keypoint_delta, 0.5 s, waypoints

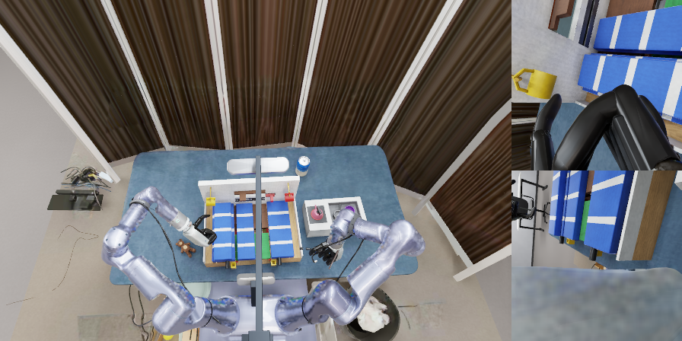R 231 1220 322, -82 57 6, 57 79 21, 29, tips -18 94 122, -33 118 144, -31 77 88, -46 80 76, -61 81 63. L -182 1173 424, 28 67 69, 28 63 -72, 88, tips 26 76 133, 41 151 141, 32 81 73, 48 82 65, 64 82 55. Camera 1389, 0 86 51, 100 0 0

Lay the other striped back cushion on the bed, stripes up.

R500500500496495498503505501t500500499m500500500l500500500 L532499516511506479408565465t500500500i500499500m500500500
